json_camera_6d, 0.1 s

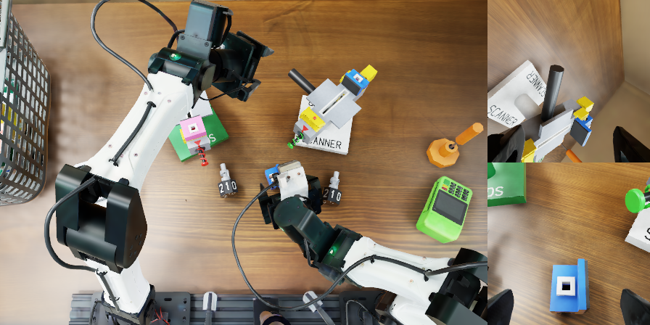R 79 44 870, -27 -56 78, 94 -33 9, 77. L 33 -188 805, 62 -18 77, 34 -81 -47, 61. Camera 906, -1 -30 -95
{"right": {"position": [0.079, 0.044, 0.870], "rotation": [-0.212, -0.759, -0.615, 0.939, -0.333, 0.088], "gripper": 0.077}, "left": {"position": [0.033, -0.188, 0.805], "rotation": [-0.709, -0.554, 0.438, 0.343, -0.812, -0.472], "gripper": 0.061}}

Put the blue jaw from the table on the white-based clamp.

{"right": {"position": [0.079, 0.044, 0.870], "rotation": [-0.212, -0.759, -0.615, 0.939, -0.333, 0.087], "gripper": 0.078}, "left": {"position": [0.064, -0.192, 0.828], "rotation": [-0.613, -0.642, 0.460, 0.418, -0.758, -0.500], "gripper": 0.062}}
